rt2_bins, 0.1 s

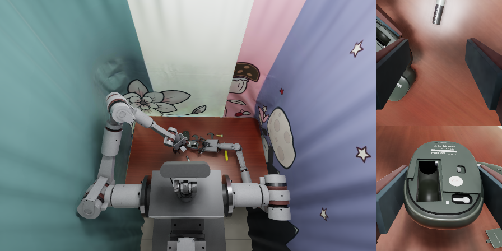R 400 -33 59, 20 91 -36, 98 -16 13, 57. L 333 36 137, 2 -13 -99, -60 79 -11, 49. Camera -102 -19 1346, 46 1 -89, 0 -100 -1

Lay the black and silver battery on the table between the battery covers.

0 128 128 126 127 132 133 201 127 126 127 127 127 126 93
